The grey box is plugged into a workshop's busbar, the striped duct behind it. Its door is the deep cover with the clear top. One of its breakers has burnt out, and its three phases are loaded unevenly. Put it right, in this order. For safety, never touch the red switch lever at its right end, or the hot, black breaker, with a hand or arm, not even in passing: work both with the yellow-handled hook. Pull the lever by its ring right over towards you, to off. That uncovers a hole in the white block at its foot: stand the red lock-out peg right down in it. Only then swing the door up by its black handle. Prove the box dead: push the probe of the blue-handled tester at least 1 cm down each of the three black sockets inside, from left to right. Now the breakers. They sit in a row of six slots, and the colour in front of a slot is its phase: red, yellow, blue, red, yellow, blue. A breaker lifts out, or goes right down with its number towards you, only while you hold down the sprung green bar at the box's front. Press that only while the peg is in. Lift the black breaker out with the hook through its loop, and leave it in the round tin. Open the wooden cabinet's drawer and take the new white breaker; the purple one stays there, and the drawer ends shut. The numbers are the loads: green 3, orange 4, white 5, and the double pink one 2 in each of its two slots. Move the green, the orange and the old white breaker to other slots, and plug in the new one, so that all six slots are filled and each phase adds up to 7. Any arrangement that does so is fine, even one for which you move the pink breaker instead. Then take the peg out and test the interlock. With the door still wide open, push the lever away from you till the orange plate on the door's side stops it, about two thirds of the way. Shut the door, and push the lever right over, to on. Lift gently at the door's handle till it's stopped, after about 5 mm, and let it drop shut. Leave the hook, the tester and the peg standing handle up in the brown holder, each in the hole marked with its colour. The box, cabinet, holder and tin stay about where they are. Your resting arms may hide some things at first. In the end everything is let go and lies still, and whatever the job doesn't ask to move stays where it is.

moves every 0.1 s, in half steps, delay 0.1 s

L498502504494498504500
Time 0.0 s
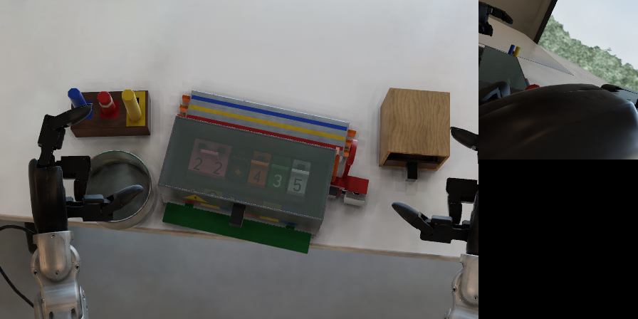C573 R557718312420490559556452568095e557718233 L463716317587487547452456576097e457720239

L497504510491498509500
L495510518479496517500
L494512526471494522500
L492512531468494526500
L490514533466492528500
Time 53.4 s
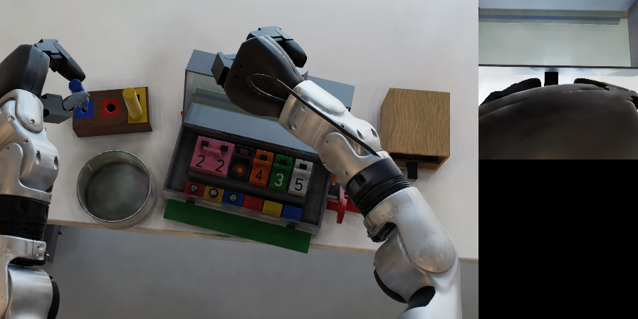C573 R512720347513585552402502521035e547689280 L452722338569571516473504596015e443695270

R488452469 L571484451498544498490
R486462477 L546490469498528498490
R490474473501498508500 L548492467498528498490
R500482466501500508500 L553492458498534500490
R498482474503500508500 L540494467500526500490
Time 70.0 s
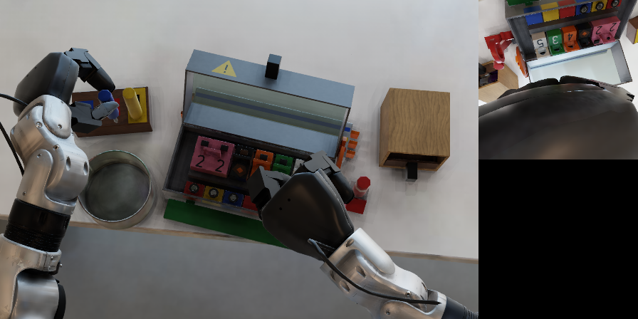C573 R519715308497581559407476528000e573703252 L460720335571569515470510595015e445697270

L456502527502476502490
L458504527502476502490
L467502518502482502490
L475502514502486502490
L479504513502490502490
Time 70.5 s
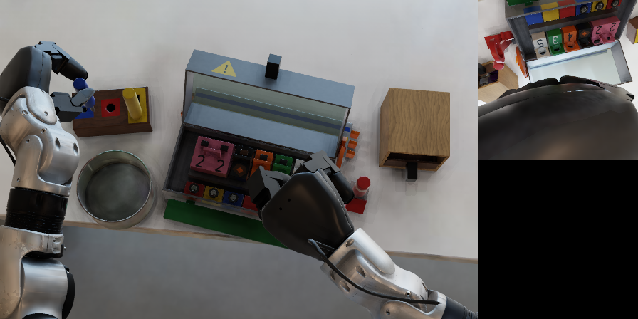C573 R519715308497581559407476528000e573703252 L452722340567569527454511588015e447696272

L483504513502490502490
L485502511502492502490
L489500509502494502490
L492502507
L496504506
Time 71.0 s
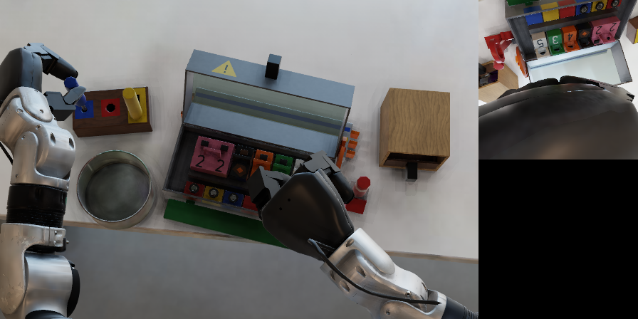C573 R519715308497581559407476528000e573703252 L449725341566569531449511585015e449696273

L496504506
L496502504
L498498502
L500496502
L500494502
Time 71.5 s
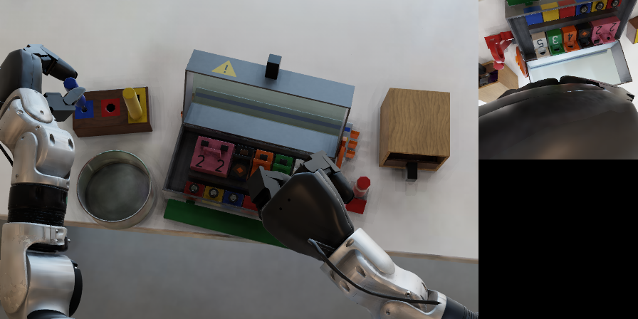C573 R519715308497581559407476528000e573703252 L448726342565569531448510585015e449696274

L500494502
L500494502
L500496502
L500496502
hold
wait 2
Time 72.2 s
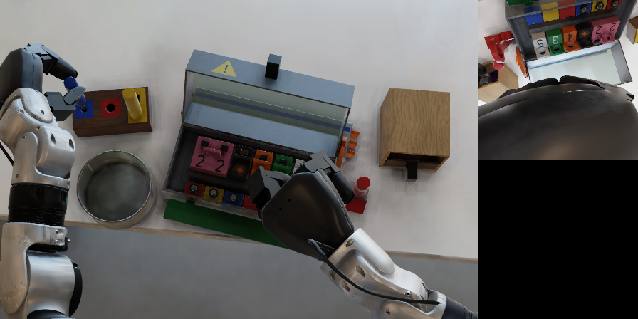C573 R519715308497581559407476528000e573703252 L448726342565569531449510585015e449696274

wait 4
L498502500
L498504498
L498506498498500500490
L496508498
L496510498
L498510498
L500510498
L502512500
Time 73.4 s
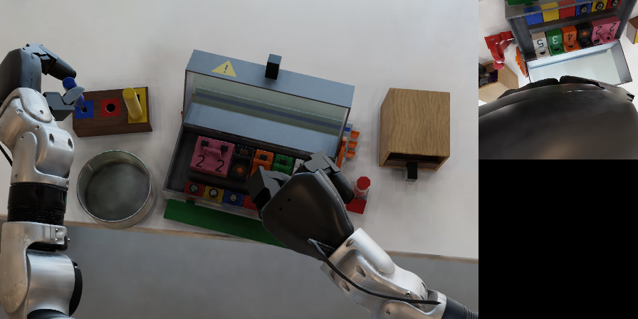C573 R519715308497581559407476528000e573703252 L448726342565569531449510585015e449696274

L502518498
L500520498
L500520498
L500522496
L500524498
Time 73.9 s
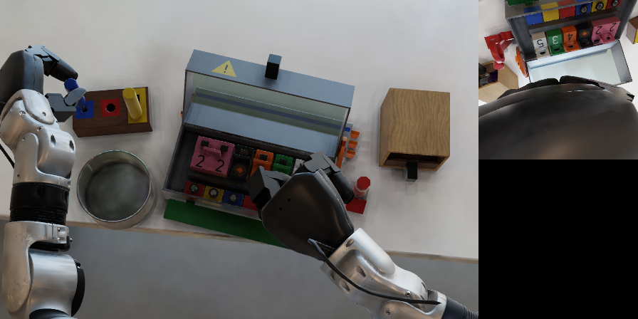C573 R519715308497581559407476528000e573703252 L448728342565570531449509585015e450696274

L500526498
L500524496
L500520498
L500522496
L500524496
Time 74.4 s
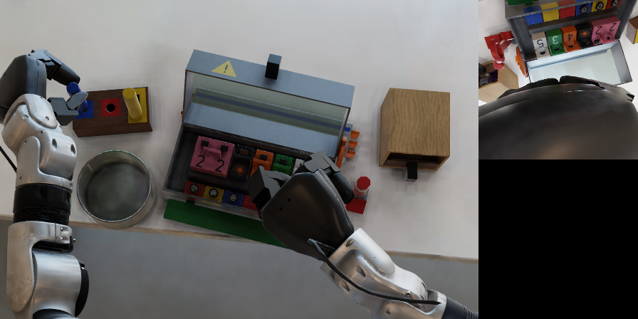C573 R519715308497581559407476528000e573703252 L448732342565570531449509585015e451697274

L502520498
L502520496
L500514496
L502510498
L502510496
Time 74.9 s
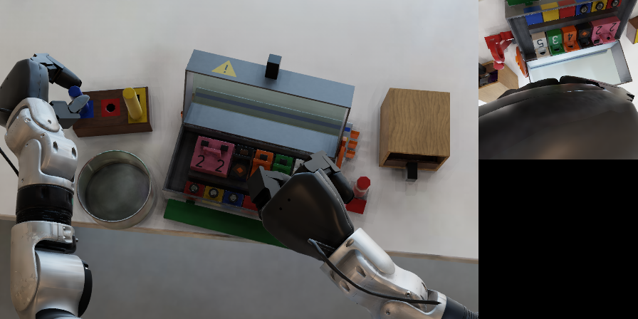C573 R519715308497581559407476528000e573703252 L448734342565570531449509585015e451698274

L500508496
L502506498
L502506498
L500506498
L500504498
L500504498
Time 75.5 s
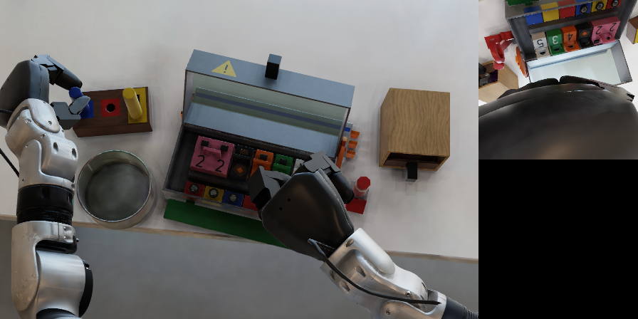C573 R519715308497581559407476528000e573703252 L448735342565570531449509585015e452698274

L502504498
hold
L500502498498500500526
L500502498498500500526
L500502498498500500519
L500500500500500500514
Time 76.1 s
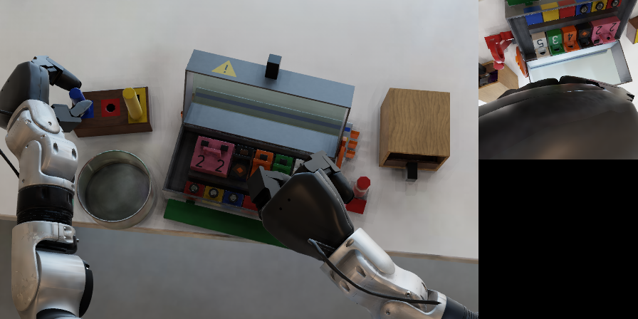C573 R519715308497581559407476528000e573703252 L448735342565570531449510585024e451698274

L496490498500500500510
L490482495500500500508
L483466491500502502506
L481456491502504502505
L496454494502512506506
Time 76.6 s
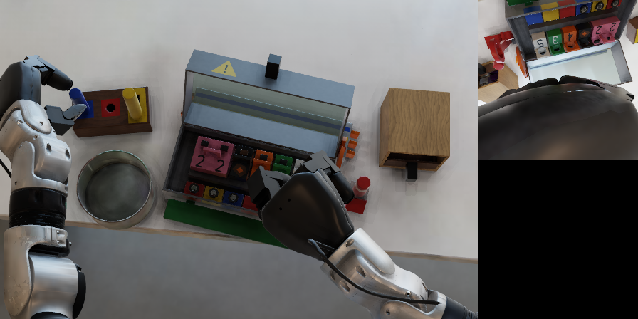C573 R519715308497581559407476528000e573703252 L445732340564570530448511585031e449697273

L512458497501520510506
L530464498501528516507
L538466502501532520507
L548470503503536522508
L548478501501534522507
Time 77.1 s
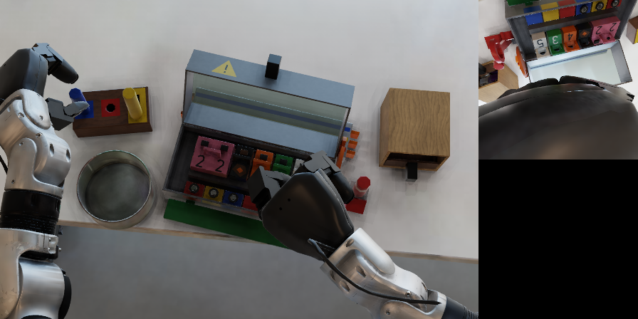C573 R519715308497581559407476528000e573703252 L450725339562576519463507593033e446696272

L534484502503524516506
L528490504503518512505
L524494504503516510505
L526496506503516510505
L524496504505514510505
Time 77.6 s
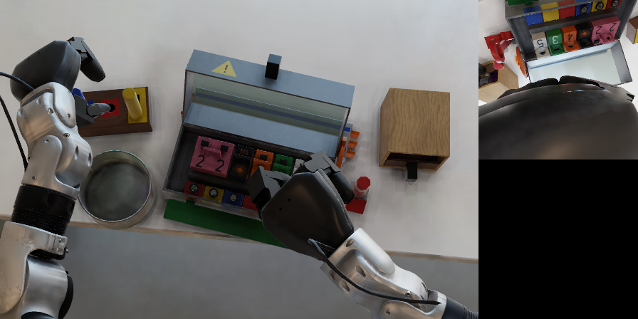C573 R519715308497581559407476528000e573703252 L457725339557582508479505598035e447695273

L520494505505512508505
L516494505504510506505
L516498507502510506505
L516498507502508504505
L512496507502506504505
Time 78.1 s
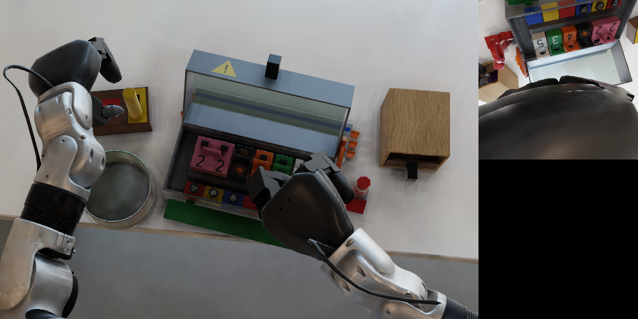C573 R519715308497581559407476528000e573703252 L462726339553585503488504599035e448695273

L504496506502504502505
L500492506
L500492506
L498490506
L498490506
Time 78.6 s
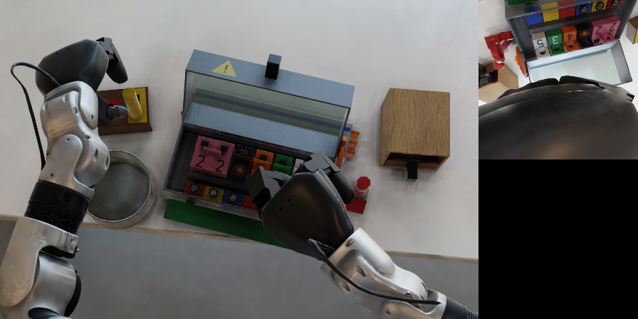C573 R519715308497581559407476528000e573703252 L463726339552585501490504599035e449695274

L498492504
L498494502
L498496502
hold
hold
